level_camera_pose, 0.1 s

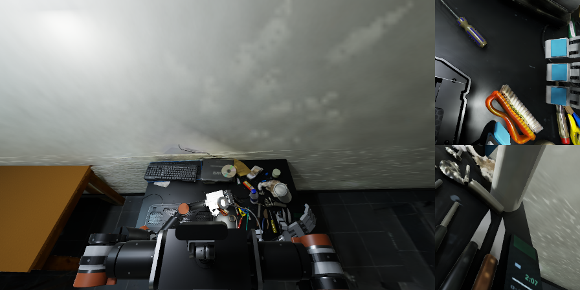R 430 1143 331, 3 64 77, -100 0 4, 141, tips -102 -34 149, -164 -200 127, -135 -219 125, -105 -237 123. L -11 1195 392, -11 98 18, 68 -6 73, 67, tips -101 57 140, -114 138 143, -87 155 141, -56 165 137. Camera 1253, -2 78 63, 100 3 0
R607786333503564577400500504141t500500500i500500500m500500500r500500500 L497799348489598518568494573067t500500500i500500500m500500500r500500500

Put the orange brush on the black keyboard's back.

L498799347489598518568494573068
